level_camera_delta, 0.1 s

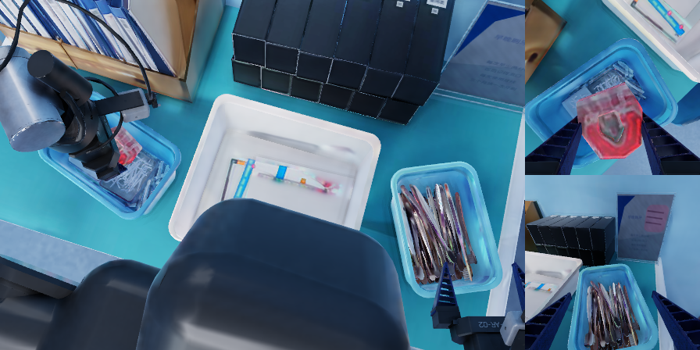R 331 807 90, 0 24 97, 100 2 0, 103. L -252 870 298, 21 97 10, 40 1 -92, 68. Camera 1032, 0 96 28, 100 0 0

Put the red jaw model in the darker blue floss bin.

L500508501500500500459
